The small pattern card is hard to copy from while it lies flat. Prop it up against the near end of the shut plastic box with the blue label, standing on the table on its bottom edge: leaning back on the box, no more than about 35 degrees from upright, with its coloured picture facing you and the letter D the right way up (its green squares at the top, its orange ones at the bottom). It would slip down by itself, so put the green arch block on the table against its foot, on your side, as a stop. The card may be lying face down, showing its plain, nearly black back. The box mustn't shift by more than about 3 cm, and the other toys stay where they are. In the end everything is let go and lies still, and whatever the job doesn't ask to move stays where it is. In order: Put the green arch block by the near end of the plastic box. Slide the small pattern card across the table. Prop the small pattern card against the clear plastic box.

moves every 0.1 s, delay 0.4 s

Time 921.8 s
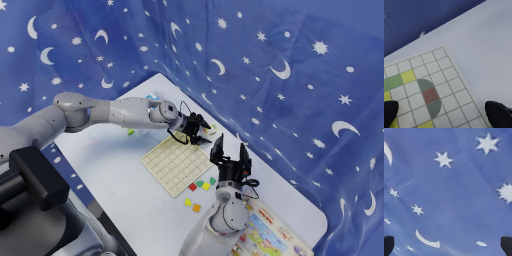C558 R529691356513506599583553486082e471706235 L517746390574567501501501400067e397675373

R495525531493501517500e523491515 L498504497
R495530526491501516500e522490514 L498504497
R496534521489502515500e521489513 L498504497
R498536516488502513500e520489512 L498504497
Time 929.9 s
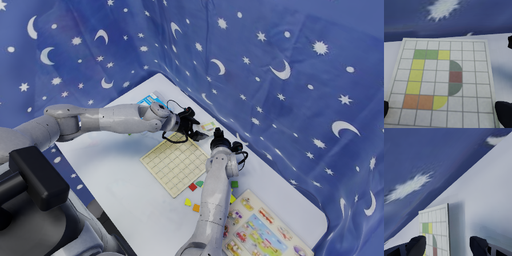C558 R524738387506558582519580442036e499692259 L509743396574566516539478411082e387684369

R496499508 L495501505495499499500
R496499507 L496502505496500499500
R496499507 L496502505496499499500
R496500506 L496502505496499499500
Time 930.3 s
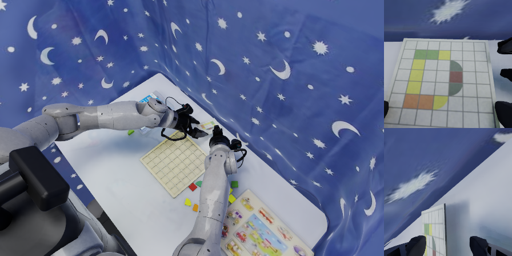C558 R523738389506558582519580442036e499692262 L509742396576564510538469413082e386683369

R497500506 L496502505497499499500
R498499504 L496503504
R497499504 L496503504498499501500
R497499505 L496502504497500500500
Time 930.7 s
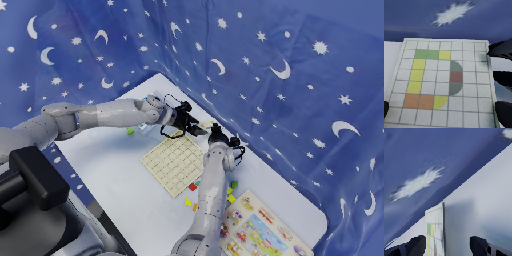C558 R522738392506557582519580442036e498692264 L509741397578562506537461415082e385683369

R497499506 L496503505497500500500
R497499506 L496503505498499500500
R497500505 L496503504498499500500
R497500505 L496503504
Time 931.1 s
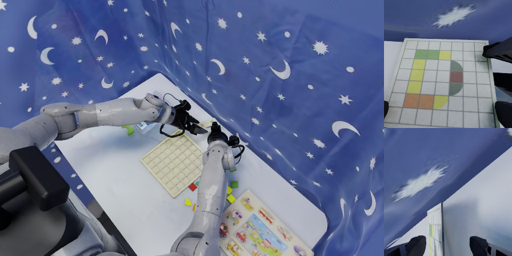C558 R522738393506557582519580442036e498692265 L508741398579561503536457417082e385683370

R497499506 L496504504
R496499506 L496504503
R497499505 L496504503
R498499503 L497504503
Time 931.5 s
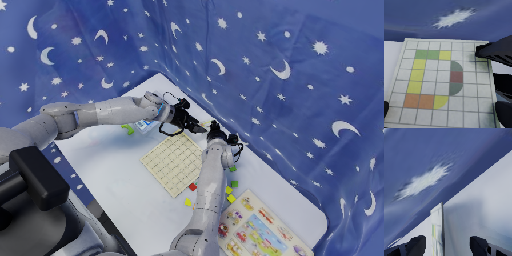C558 R521738395506557582519580442036e497691267 L508740398581559501535453419083e385682370

R498499502 L497504503
R498499502 L496504503
R498499502 L496504503
R498499501 L497504503
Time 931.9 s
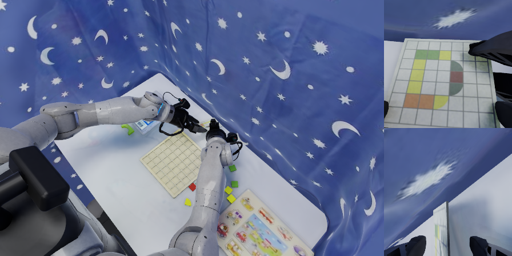C558 R520738396506558582519580442036e497691269 L508740398581559501535453419083e385682370

L497504503
L497504503
L497504503
L497504503
L497504503
L497504503
L497504503
L497504503
R500501498503500501476 L497504503
R501501496507500501476 L497504503
R503503494504500501476 L497504503
R502502497500500500486 L497504503
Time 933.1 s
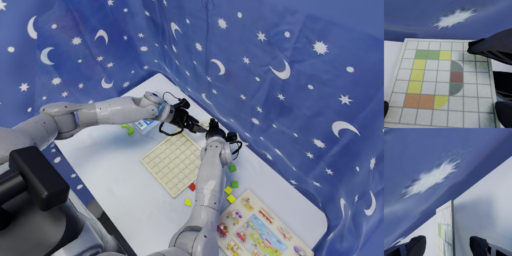C558 R520738397506557582519580443036e497691269 L508740398581559501535453419083e385682370

R502499499 L497504503
R502499499 L497504503
L497504503
R502500499 L499499501
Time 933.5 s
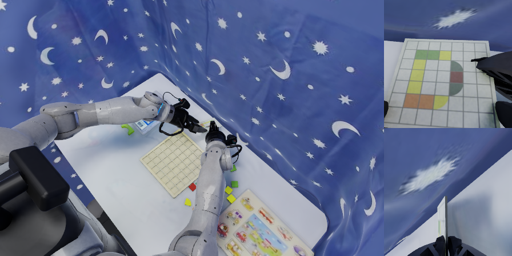C558 R519738396505552585518583448003e496692266 L508740398581559501535453419083e385682370

R502500499 L500495499
R502499499 L497490499
R502498499 L495486500
R501499499 L496482501
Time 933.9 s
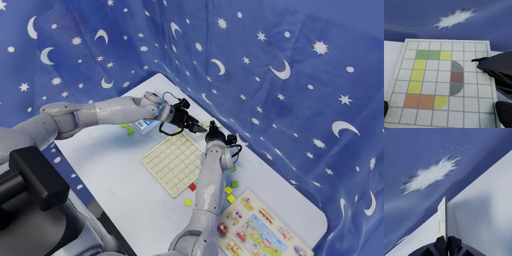C558 R519738396505553585518583448003e496692266 L508740398581559501535453419083e385682370

R501499498 L497481500
R500499498 L498480499
R499499499 L499482498
R497497499 L497483499502503499460
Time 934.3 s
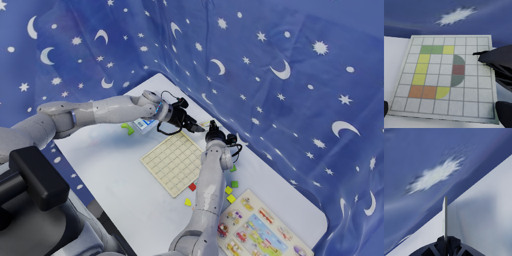C558 R519737396505552585519583448002e497692266 L505738398579562501537454419083e382682370

R495495498 L496483499503506499460
R495493498 L496481500504506498462
R495493498 L496481499503506499481
R496494499 L497483498503506499492
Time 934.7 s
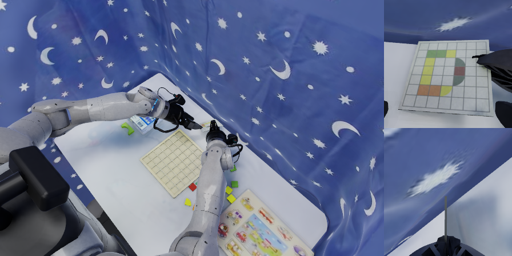C558 R520736395505553585519583447001e497692265 L502734398579562501537454419076e379680371

R494492497503498499499 L498482500503506499500
R492490495504496497499 L496483499503507499500
R491490494504495495499 L496481500504507498500
R489489496504495495499 L495483499504506499500
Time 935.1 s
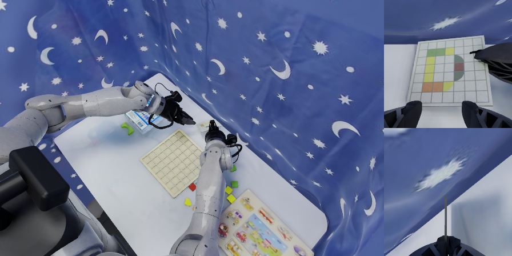C558 R519734394505553585519583447002e497693263 L498729398578562497531457415031e375677373

R490492496503495496499 L497484499503505499500
R489492496504495496499 L497484499503506499500
R489491495504495495499 L495483499503507499500
R488491495504495495499 L495482499503507499500
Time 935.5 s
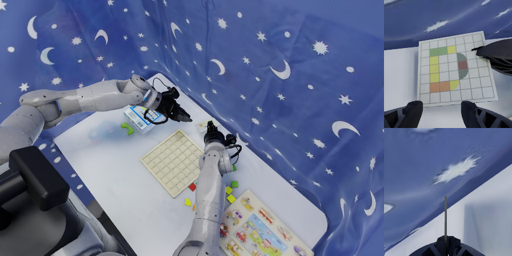C558 R517730392504549587526584452002e498693259 L495725398577563492523461411030e372673375

R488490495504494495499 L495483499504507499500
R489493496503495496499 L496485498503506499500
R488493497504495496499 L495485498503506499500
R485493497504495496499 L494485498503507499500
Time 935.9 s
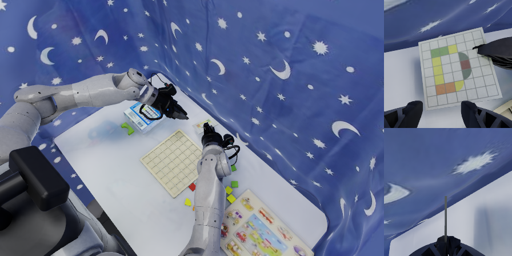C558 R514726390502544590535584458002e499693255 L491721398576564488516464408030e370669377

R485494497504495496499 L494484498503507499500
R485494497504495495499 L494485498504506499500
R487495497503495496499 L495486498504506499500
R486495498504495496499 L494486497503506499500
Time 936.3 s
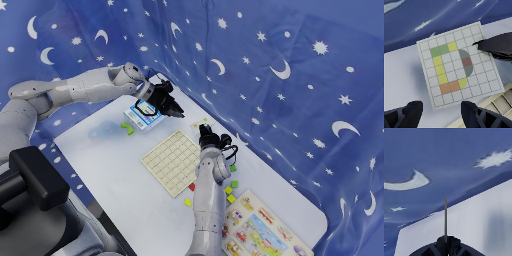C558 R510723388498539592543583466002e501693251 L487717398574565484508467406030e368666378

R485495498504495496499 L493486497503506499500
R483496497504495496499 L492486497503507499500e494486503
R484495498504495495499 L493486496503508499500e495486503
R486496498503495496499 L494487498504506499500
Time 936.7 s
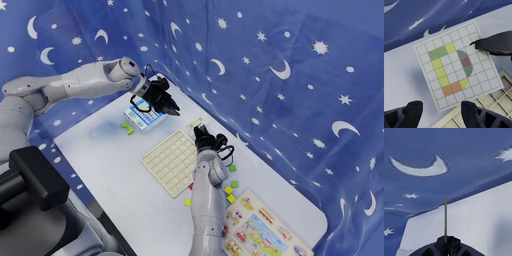C558 R506720387495534594551582473002e501693249 L483713398572566480501471404030e365662379

R486495498504495496499 L494488497504506499500
R485496498504495496499 L492489496503507499500
R483497499504494496499 L492488496503507499500
R484496499504494495499 L491488496504507499500
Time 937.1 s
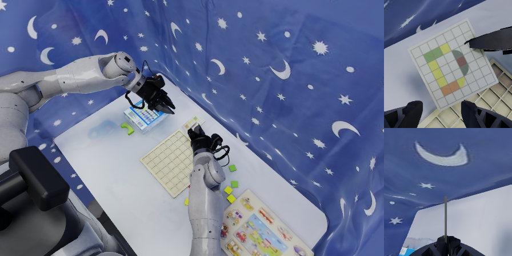C558 R501718386491529595558579481002e501692247 L478710398570568476493474404030e362657379

R486496499503496496499 L493488496503506499500
R486495499504496496499 L493490496503506499500
R484495498504495495499 L492490495503507499500
R484497498503494495499 L490490495503508500500
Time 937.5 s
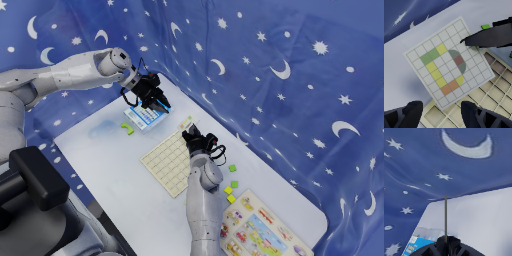C558 R496717385486525596565576490002e502692246 L473707397567569473485478404030e360655379

R483496499504494496499 L490490495504508499500
R486496499504496496499 L493490496503506499500
R486497498504496496499 L492491495503506499500
R484496498504494496499 L491491495504507499500
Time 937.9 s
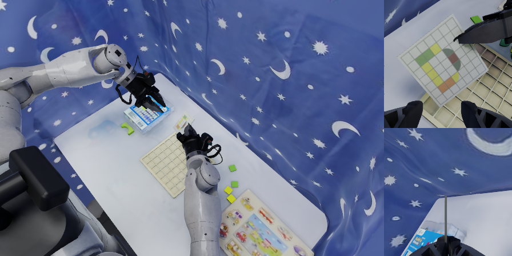C558 R491715384482521596570571498002e502692245 L468705396564571470477480405030e357652379

R483497498503494496499 L490492495504507500500
R484495499504495495499 L490491495503508500500
R486495499504495496499 L492492496503507499500
R486496499504495496499 L492492497503506499500
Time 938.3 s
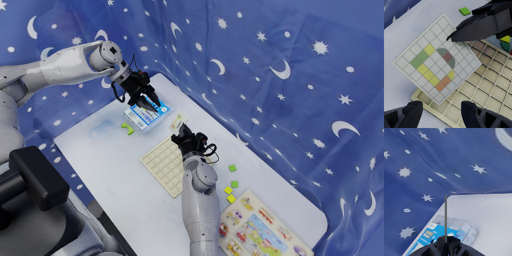C558 R486714384477517596575566506002e503691245 L463703395561572468469484406030e355650378

R486496499504495495499 L490492495503507500500
R484497498504495495499 L490491495503507499500
R484495499504495495499 L490492495503507499500
R485496499503495496499 L491493495503507500500
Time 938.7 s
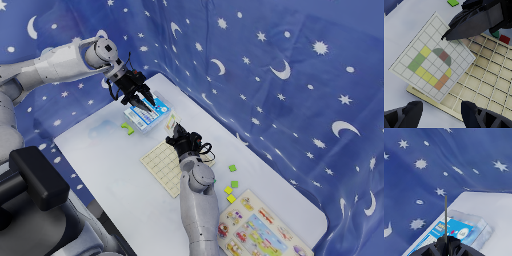C558 R481712383471515595578561514002e503691245 L459701395558574465462487408030e353648378

R485495499504495496499 L491492495504507499500
R484495498504495496499 L490492495504507499500
R483495498504494496499 L489492495503508500500
R483495499504494496499 L490492495503508500500
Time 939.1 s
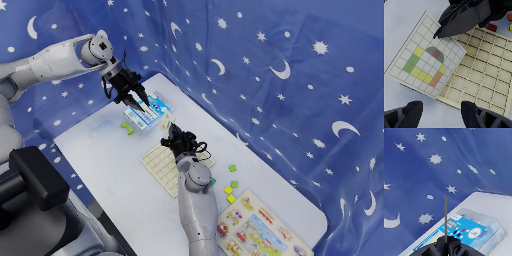C558 R475711383466512593582553523002e504690245 L453699393554576463454489412030e350646376

R486496499503495496499 L492493496503506499500
R485496499504495496499 L491493496503506499500
R484495499505495496499 L489492495504507500500
R483496499504495496499 L489492496504508500500
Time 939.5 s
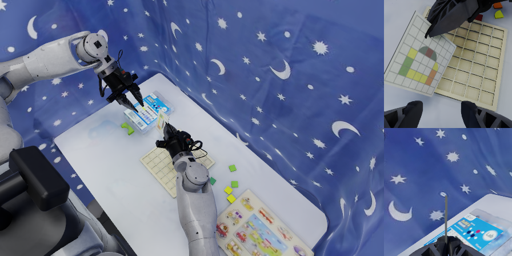C558 R470709382460509591583546532002e504690246 L447697392550577461446492416030e348645375

R484496499504495495499 L490492495504508499500
R485495499503495496499 L492492496503506499500
R484495498503495496499 L491492496503507500500
R483495498504494495499 L490492496504508500500
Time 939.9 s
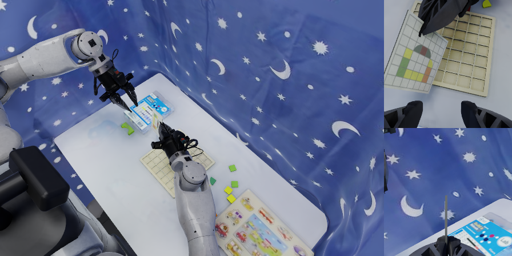C558 R465708382455507589584538539002e505690247 L442696391546579460440494420030e345643374

R482495498505494496499 L490492496504507499500
R483494499504494496499 L489492496504507499500
R485497499503495496499 L490493497503507500500
R486496499504495496499 L497495498502505499500
